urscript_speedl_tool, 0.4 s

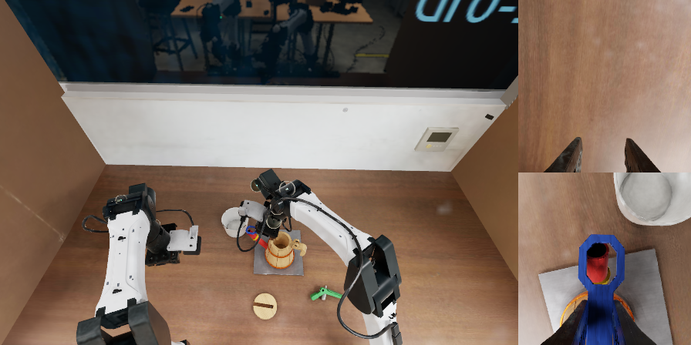R 12 743 413, -33 94 10, 28 0 96, 15. L -220 686 298, 21 98 2, 8 1 -100, 26. Camera 889, 1 75 66, 100 -1 0

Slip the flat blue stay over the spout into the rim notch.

speedl(in_tool([0.001, -0.001, 0.001, 0.01, 0.01, -0.01]), a=5) # right
rq_move(255) # right
speedl(in_tool([0.000, 0.000, 0.000, 0.00, 0.00, 0.00]), a=5) # left
rq_move(182) # left
